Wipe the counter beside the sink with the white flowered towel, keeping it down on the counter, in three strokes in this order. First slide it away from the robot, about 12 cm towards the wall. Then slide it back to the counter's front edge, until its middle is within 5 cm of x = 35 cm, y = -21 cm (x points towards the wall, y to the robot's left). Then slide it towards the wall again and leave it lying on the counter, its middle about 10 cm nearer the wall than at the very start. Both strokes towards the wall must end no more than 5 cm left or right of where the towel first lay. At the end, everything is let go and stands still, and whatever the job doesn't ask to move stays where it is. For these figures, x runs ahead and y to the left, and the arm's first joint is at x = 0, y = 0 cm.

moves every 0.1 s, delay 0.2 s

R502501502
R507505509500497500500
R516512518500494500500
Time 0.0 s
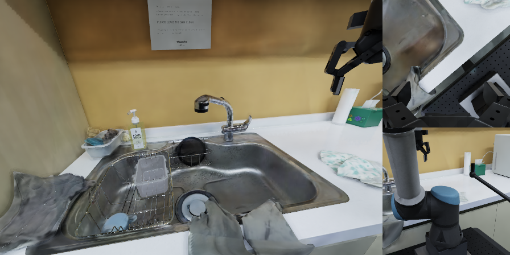C522 R590518318501600498583498444085

R525519527500490500500
R534526532500488501500
R542533536500486501500
R549539536499485501500
R554545535499483500500
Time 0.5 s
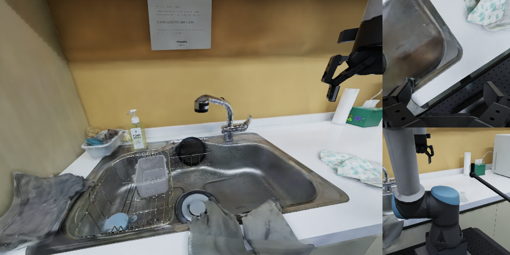C522 R602526331501600499590499457085

R557549531499482501500
R559553527500481501500
R560555521500481501500
R559555515500482500500
R555553509500483501500
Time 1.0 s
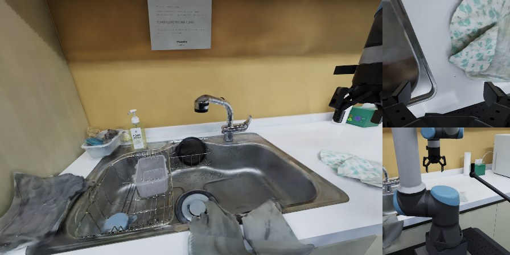C522 R628547346501600500599499485085

R550550505499485501500
R543545501499487501500
R535538498499489500500
R526529496500491500500
R515519496500495501500
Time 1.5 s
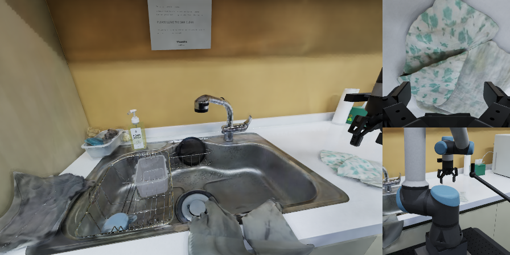C522 R651568349501600500600499509085

R506510497
R500505497
R499502498
R499502498
R499502498
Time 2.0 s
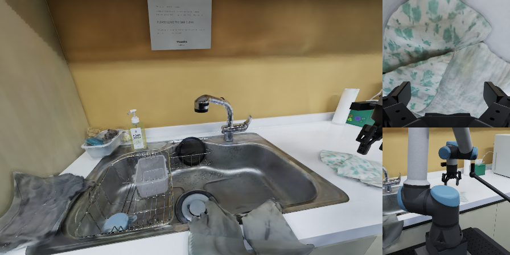C522 R655573348500600500599500513085

R499502498
R500501499
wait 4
R500507500
R500512500
R500517500
R500516500
R500517500
R500516500
R499517500
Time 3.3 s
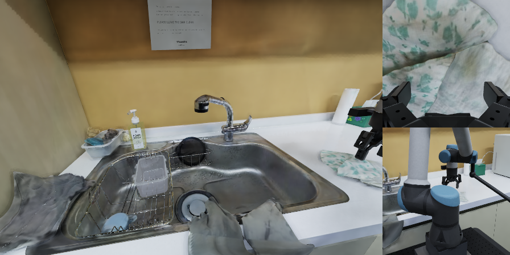C522 R655579348500600500599500513085

R499514500
R499513500
R500511500
R499511500
R499511500
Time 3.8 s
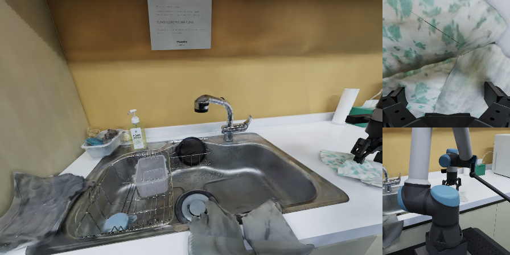C522 R655585349500600500599500513085

R497508505
R496504511
R495501515
R495501516
R495501517
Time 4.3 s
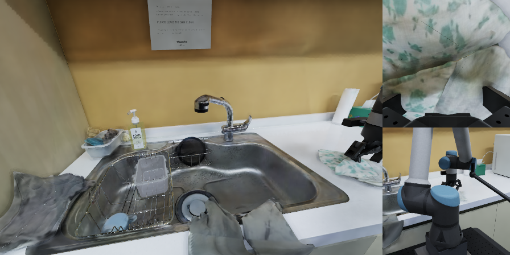C522 R654588352500600500599500513085

R495500517
R495500517
R495500517
R496501511
R497500511
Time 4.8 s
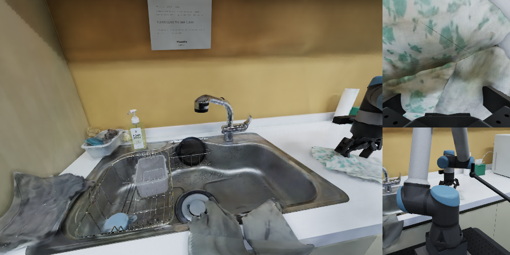C522 R653588359500600500599500513085

R496500513
R495500517
R495501517
R495501517
R495501517
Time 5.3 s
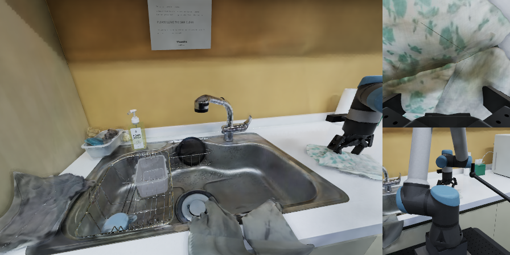C522 R652588365500600500599500513085

R495500517
R495500517
R495500517
R495501517
R495501517
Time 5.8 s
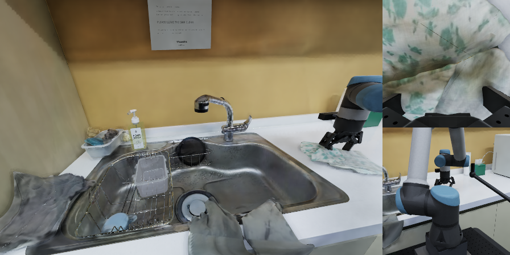C522 R650588372500600500599500513085

R495500514
R495500511
R496500510
R497501501
R497500492
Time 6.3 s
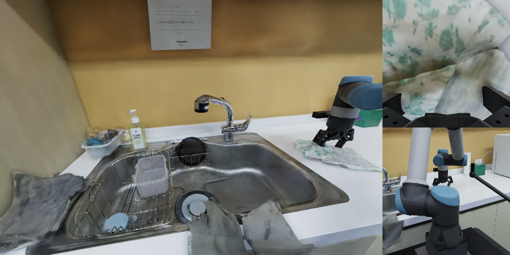C522 R649588378500600500599500513085

R497500485
R498500485
R499500484
R499499483
R499499483
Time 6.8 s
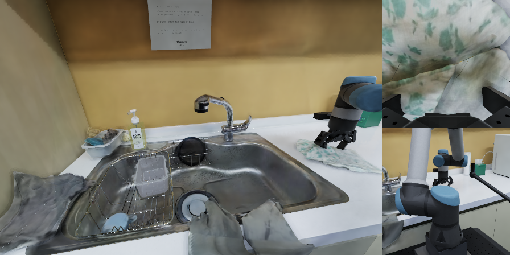C522 R648588372500600500599500513085

R499499484
R499499490
R499499489
R499499487
R499499483
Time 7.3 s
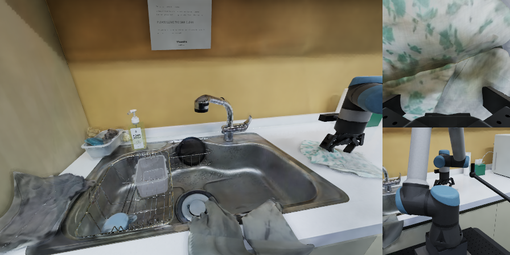C522 R648588366500600500599500513085

R499499484
R499499484
R500499484
R500499483
R499499483
